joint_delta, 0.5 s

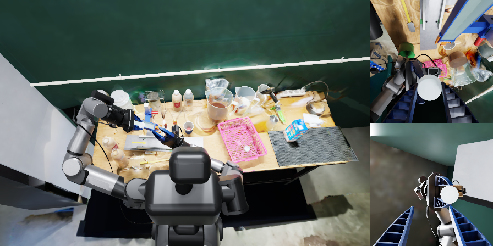R joints -38 -19 53 -90 -23 -46 19, 341 149 391, 25 66 71, 10 71 -70, 55. L joints -92 96 -50 -90 135 92 -35, 358 231 423, 14 -54 -83, 99 9 11, 38. Camera -181 -18 1344, 51 1 -86, -1 -100 -2

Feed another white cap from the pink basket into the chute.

R500500500500500500500501 L637627556534461492553484
